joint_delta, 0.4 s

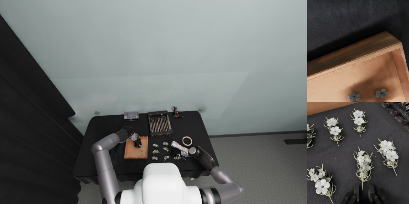R joints 17 52 -45 -96 28 18 31, 402 -135 15, 35 66 -67, 88 -47 0, 15. L joints -91 23 135 -60 140 6 54, 466 153 16, -10 -24 -97, 92 -39 0, 19. Camera -63 29 1277, 65 -1 -76, -3 -100 -1

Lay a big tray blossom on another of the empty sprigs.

R500500500500500500500485 L449510491448488466520493
